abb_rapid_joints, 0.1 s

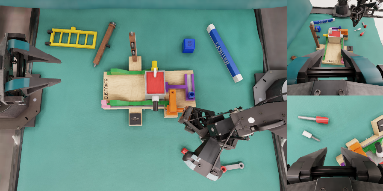R joints 18 -3 33 -1 48 -42, -105 -141 90, -3 18 -98, 48 86 14, 30. L joints 5 -64 65 -1 20 1, 23 216 248, 8 -93 -35, -100 -9 0, 40. Camera -130 10 673, 22 0 -98, 0 -100 0
T_ROB_R: MoveAbsJ [17.8,-2.6,33.5,-1.5,48.4,-42.2], vmax, fine, tool0;
T_ROB_R: g_MoveTo 29.7;
T_ROB_L: MoveAbsJ [4.9,-64.4,64.8,-1.0,20.4,1.3], vmax, fine, tool0;
T_ROB_L: g_MoveTo 39.6;

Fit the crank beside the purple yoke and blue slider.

T_ROB_R: MoveAbsJ [21.9,-1.9,33.8,-1.5,50.4,-54.2], vmax, fine, tool0;
T_ROB_R: g_MoveTo 30.7;
T_ROB_L: g_MoveTo 40.3;
